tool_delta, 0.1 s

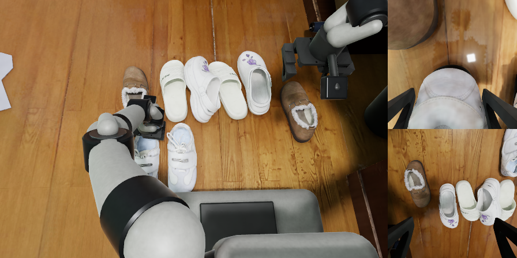R 257 541 352, -4 100 -3, -100 -4 -3, 89. L -150 938 368, -8 99 10, 99 9 -7, 74. Camera 988, 1 92 38, 100 -1 0

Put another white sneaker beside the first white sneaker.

L490502508500500499467
